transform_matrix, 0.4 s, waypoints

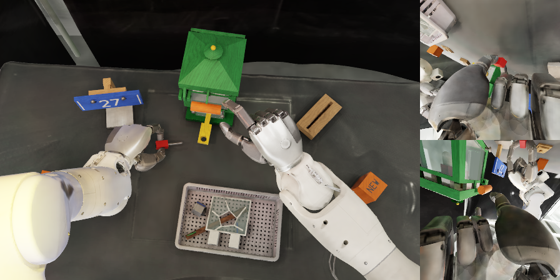R 525 -20 216, 63 72 -30, -50 7 -87, 42, tips -52 -68 200, -49 -120 200, -25 -77 96, -5 -80 91, 13 -87 82. L 512 136 43, 18 -41 -89, 97 24 8, 14, tips -42 83 193, -42 106 193, -25 77 98, -4 79 93, 14 85 83. Camera 237 13 950, 30 0 -95, 1 -100 0
right matrix: 0.600 -0.497 0.627 0.525 -0.693 0.068 0.717 -0.020 -0.399 -0.865 -0.304 0.216; gripper: 0.042; thumb: -0.052 -0.068 0.200; index: -0.049 -0.120 0.200; middle: -0.025 -0.077 0.096; ring: -0.005 -0.080 0.091; little: 0.013 -0.087 0.082
left matrix: -0.178 0.968 0.178 0.512 0.880 0.238 -0.412 0.136 -0.441 0.084 -0.893 0.043; gripper: 0.014; thumb: -0.042 0.083 0.193; index: -0.042 0.106 0.193; middle: -0.025 0.077 0.098; ring: -0.004 0.079 0.093; little: 0.014 0.085 0.083

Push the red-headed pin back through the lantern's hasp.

right matrix: 0.600 -0.497 0.627 0.525 -0.693 0.069 0.718 -0.020 -0.400 -0.865 -0.304 0.216; gripper: 0.045; thumb: -0.051 -0.069 0.200
left matrix: -0.042 0.996 0.080 0.538 0.794 0.082 -0.603 0.138 -0.607 0.038 -0.794 0.112; gripper: 0.000
